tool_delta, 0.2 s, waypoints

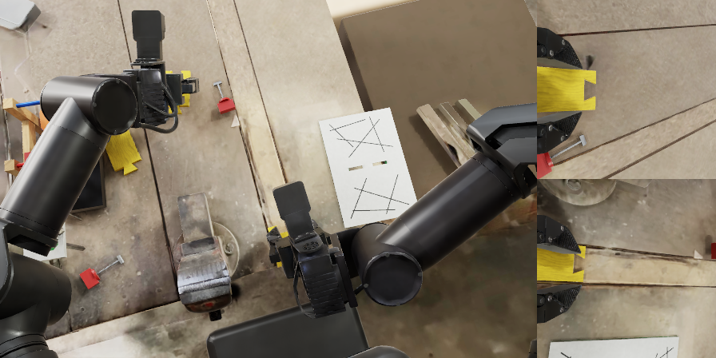R 40 850 118, -12 91 39, 95 -1 31, 42. L -194 847 420, -1 87 50, 100 1 1, 57. Camera 890, 0 97 25, 100 0 0

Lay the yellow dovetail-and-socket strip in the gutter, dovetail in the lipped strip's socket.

R507518494502509491498 L488522477501501497459
